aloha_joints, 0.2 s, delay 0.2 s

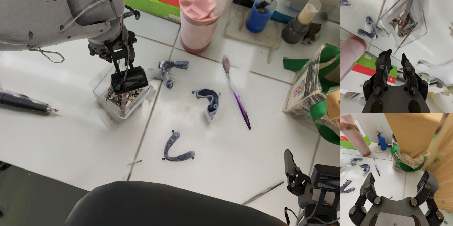R joints -127 -78 96 -135 -78 -4 16, 353 -241 172, 95 14 -29, 15 -99 0, 121. L joints -17 -53 36 -85 101 -53 22, 445 216 115, -1 -8 -100, -57 82 -6, 24. Camera 187 16 1004, 18 6 -98, 29 -96 0
[-0.295, -0.934, 0.623, -1.482, 1.756, -0.927, 0.377, 0.20, -2.215, -1.362, 1.670, -2.353, -1.368, -0.070, 0.277, 1.00]

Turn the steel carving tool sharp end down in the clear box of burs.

[-0.371, -1.160, 0.829, -1.316, 2.000, -0.740, 0.759, 0.20, -2.215, -1.362, 1.670, -2.353, -1.368, -0.070, 0.277, 1.00]
